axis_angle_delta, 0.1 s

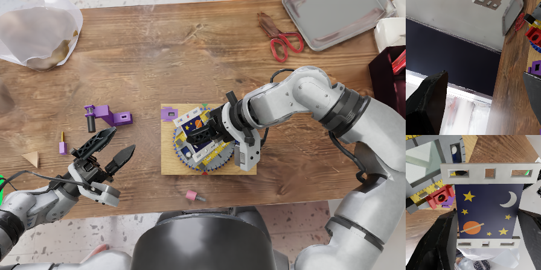R 244 7 204, -3 64 -77, -52 64 56, 53. L 238 160 197, 65 -76 4, -24 -26 -93, 69. Camera 106 9 737, 24 -1 -97, -5 -100 0

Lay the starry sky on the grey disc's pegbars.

right position: -0.2 -0.3 -1.5; rotation: -0.92 -0.40 0.04 11.7; gripper: 1.3
left position: 1.1 1.6 -0.9; rotation: -0.30 0.80 0.51 12.6; gripper: 7.0
